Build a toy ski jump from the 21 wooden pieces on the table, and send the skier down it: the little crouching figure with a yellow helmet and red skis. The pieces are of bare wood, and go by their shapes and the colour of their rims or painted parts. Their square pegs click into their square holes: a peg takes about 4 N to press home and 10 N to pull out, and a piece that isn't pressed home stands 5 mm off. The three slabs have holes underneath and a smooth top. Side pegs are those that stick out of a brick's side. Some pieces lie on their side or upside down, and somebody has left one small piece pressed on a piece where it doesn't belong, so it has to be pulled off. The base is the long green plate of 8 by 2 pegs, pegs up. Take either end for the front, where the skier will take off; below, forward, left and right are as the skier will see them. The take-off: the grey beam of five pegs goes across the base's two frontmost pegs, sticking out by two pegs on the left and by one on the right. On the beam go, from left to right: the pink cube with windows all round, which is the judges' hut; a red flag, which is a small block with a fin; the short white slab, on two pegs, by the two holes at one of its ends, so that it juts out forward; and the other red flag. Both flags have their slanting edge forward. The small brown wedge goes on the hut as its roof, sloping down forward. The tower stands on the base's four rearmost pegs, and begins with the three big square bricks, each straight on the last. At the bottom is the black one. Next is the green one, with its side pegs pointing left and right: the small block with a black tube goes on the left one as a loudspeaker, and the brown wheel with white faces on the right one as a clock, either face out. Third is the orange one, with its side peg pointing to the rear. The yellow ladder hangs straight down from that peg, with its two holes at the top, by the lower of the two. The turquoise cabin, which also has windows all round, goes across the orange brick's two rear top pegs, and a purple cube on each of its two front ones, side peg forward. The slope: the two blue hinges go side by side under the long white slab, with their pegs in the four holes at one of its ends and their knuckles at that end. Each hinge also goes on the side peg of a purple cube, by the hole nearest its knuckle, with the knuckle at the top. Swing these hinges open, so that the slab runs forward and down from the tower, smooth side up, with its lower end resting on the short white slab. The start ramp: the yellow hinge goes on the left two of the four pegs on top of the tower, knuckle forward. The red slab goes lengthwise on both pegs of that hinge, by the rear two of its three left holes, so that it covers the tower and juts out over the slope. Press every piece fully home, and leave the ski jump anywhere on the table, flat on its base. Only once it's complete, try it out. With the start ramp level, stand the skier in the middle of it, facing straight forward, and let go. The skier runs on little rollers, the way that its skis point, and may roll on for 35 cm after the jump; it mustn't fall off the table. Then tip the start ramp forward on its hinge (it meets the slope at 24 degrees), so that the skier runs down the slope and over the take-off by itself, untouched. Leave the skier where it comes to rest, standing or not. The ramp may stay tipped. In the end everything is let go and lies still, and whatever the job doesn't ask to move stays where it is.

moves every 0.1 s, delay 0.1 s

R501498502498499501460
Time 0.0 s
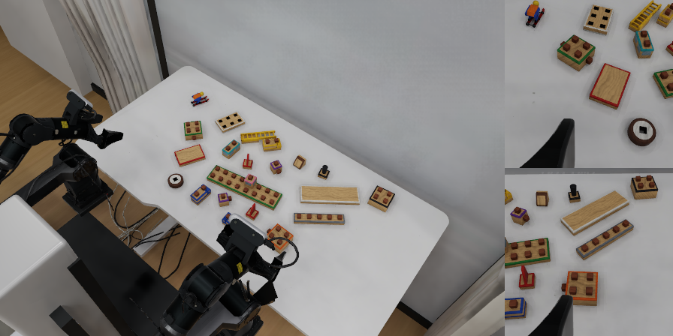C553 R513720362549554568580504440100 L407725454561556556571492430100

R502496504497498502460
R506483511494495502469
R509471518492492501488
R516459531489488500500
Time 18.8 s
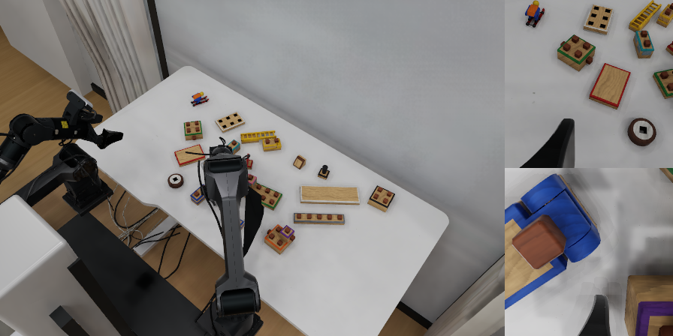C553 R483797439499600500597501525057 L407725454561556556571492430100

R500500501500500500460
R500500501500500500460
R500499501500500500460
R500499501500500500460
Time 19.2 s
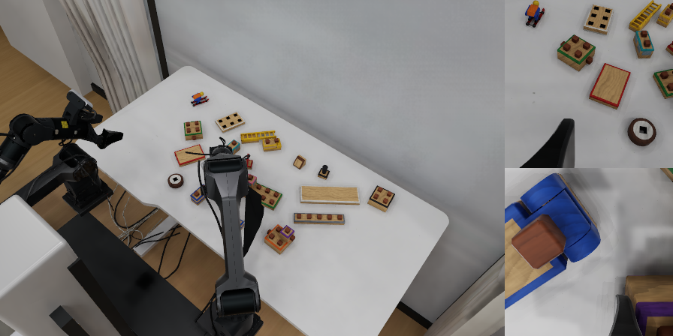C553 R483797439499600500597501525042 L407725454561556556571492430100

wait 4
R500492500
R500485500
R505468499500502500490
R510452498500504500490
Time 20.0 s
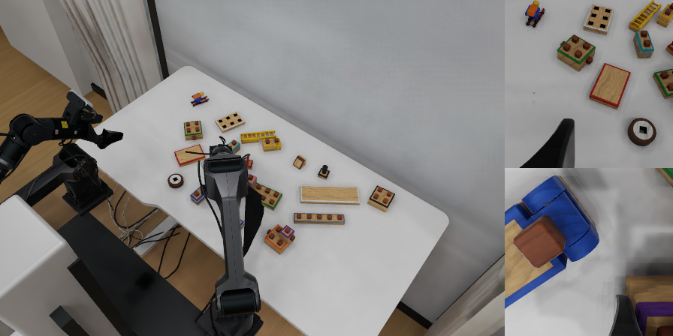C553 R483795439499600500597501524042 L407725454561556556571492430100

R529443488500513500490
R545442478500520500490
R558453464499528500490
R563464454498532501490
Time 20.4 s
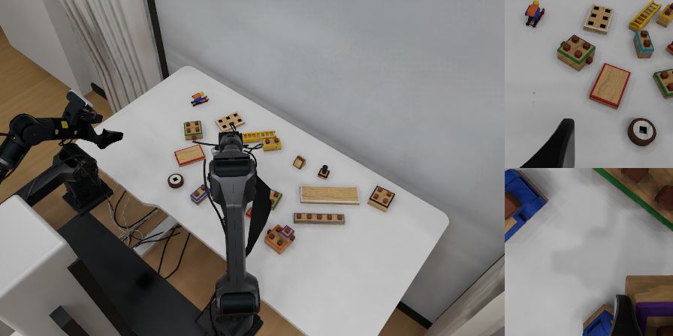C553 R493777437500600502600500510042 L407725454561556556571492430100

R560473445498534501490
R556478440498535501490
R549486436499536501490
R544492433500537501490
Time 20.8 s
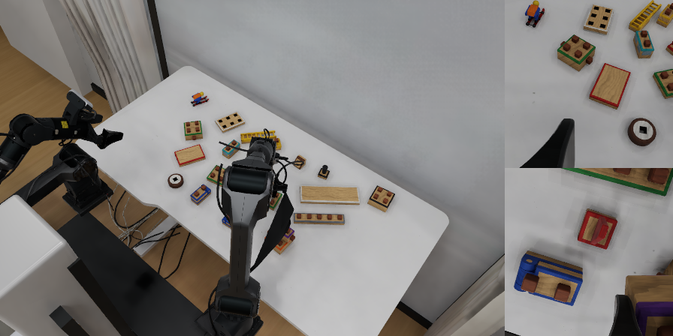C553 R514768419500600499596500471042 L407725454561556556571492430100

R533512439501533500490
R525529446501529500490
R513541467501519500490
R506544483502510500490
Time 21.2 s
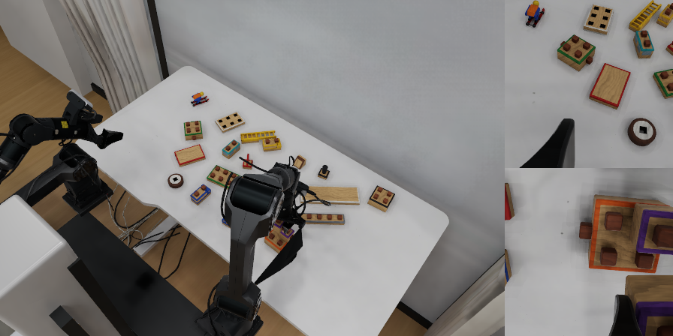C553 R526772399499600498579499439042 L407725454561556556571492430100

R501535495502504499490
R499527498
R499515499
R498508499
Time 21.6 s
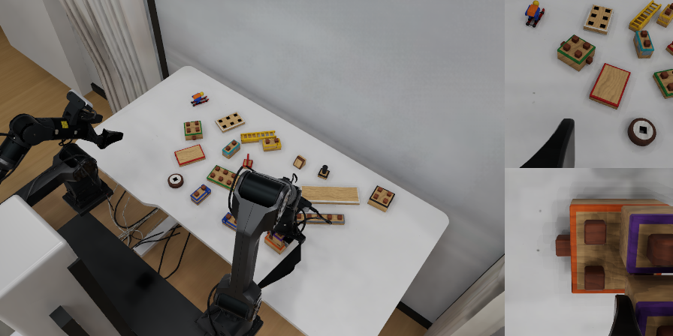C553 R527783396500600500575500434042 L407725454561556556571492430100

R498504498
R497503497
R497502497
R497502497
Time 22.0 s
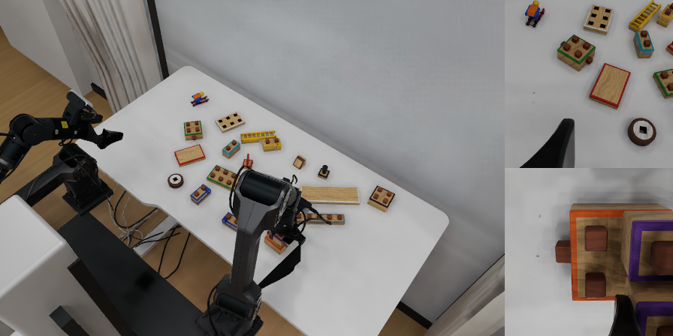C553 R527784397500600500575500433042 L407725454561556556571492430100

R498502498
R498501499
hold
hold
